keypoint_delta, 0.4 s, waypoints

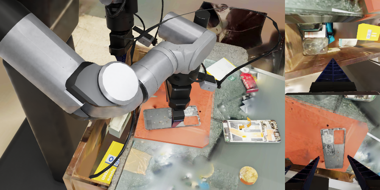R 83 827 592, 0 100 0, 11 0 -99, 90. L -68 905 836, 7 95 -30, -32 -26 -91, 0. Camera 869, 0 78 62, 100 0 0

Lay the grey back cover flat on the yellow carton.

R500506499500499497500501507 L445502517494500502494500502
